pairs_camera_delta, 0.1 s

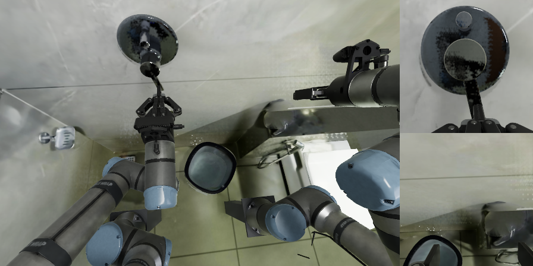R 339 -119 524, -8 -14 99, 100 -6 7, 88. L -121 -128 499, -10 -93 35, 99 -7 9, 0. Camera 1457, 6 -35 -94

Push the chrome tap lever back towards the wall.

L: position x=+0 y=-4 z=-1 rotation rx=+0.1 ry=+0.1 rz=+0.0
